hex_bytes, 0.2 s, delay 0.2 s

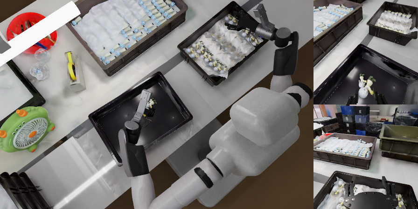R 367 1122 744, -76 32 57, 60 -1 80, 70. L -43 1248 332, 24 75 62, 93 0 -36, 39. Camera 1387, 0 96 26, 100 0 0

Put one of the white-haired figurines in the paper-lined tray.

7EF8D07B08177D380D0008F98748E57E8838818FFF
